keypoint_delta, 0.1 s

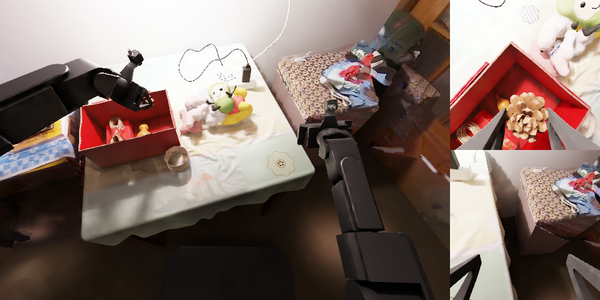R 300 512 388, 10 53 84, 99 -16 -2, 99. L -239 443 427, 28 86 42, 84 -1 -54, 44. Base. Camera 621, 1 86 50, 100 -1 0

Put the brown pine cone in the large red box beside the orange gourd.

R500500500 L500501501494501506506500498 B500500500
